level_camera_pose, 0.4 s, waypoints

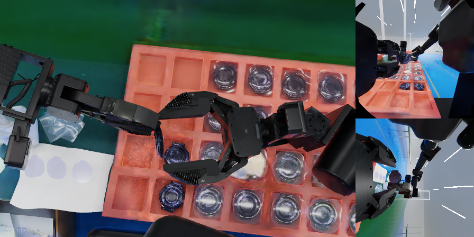R -30 757 133, -98 -18 -13, -12 -5 99, 73. L -43 755 161, 95 17 -26, -17 98 2, 22. Camera 906, 0 98 22, 100 0 0
R493689283402482487488495599073 L489689290595517474483598502022

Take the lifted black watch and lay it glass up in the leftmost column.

R493689283402483487488495599026 L489689290595517474483598502011
